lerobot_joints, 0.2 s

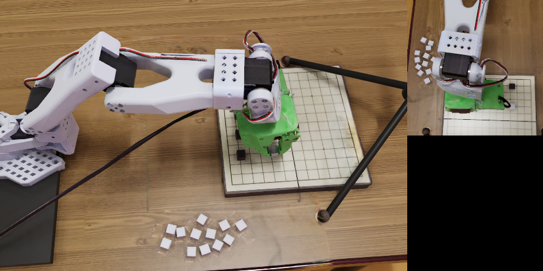R joints 8 44 -47 77 11, 305 -42 44, 24 -4 -97, -97 0 -24, 10. Camera 190 -262 526, 4 45 -89, 100 -8 0
{"j1.pos": 8.0, "j2.pos": 44.4, "j3.pos": -46.5, "j4.pos": 77.4, "j5.pos": 10.6, "grip.pos": 8}

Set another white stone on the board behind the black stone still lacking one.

{"j1.pos": 7.6, "j2.pos": 44.6, "j3.pos": -43.9, "j4.pos": 74.9, "j5.pos": 10.4, "grip.pos": 0}
